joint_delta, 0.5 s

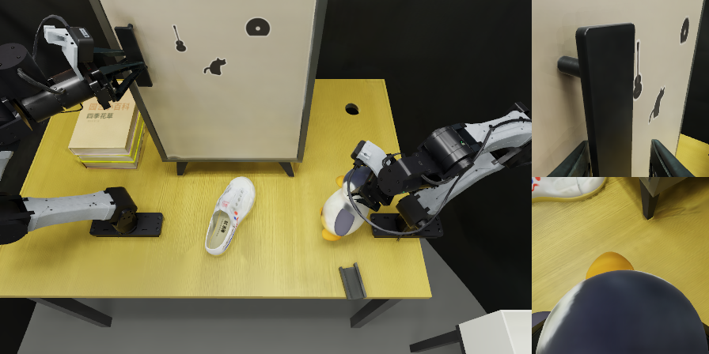R joints 115 49 63 -80 30 50, 11 -221 243, 31 52 -80, 85 -53 -1, 79. L joints -53 42 88 -47 1 0, 111 249 523, 59 -81 -1, -81 -59 0, 37. Camera -414 0 998, 51 0 -86, 0 -100 0

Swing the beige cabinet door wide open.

R500500500500500500459 L389480520461571499499
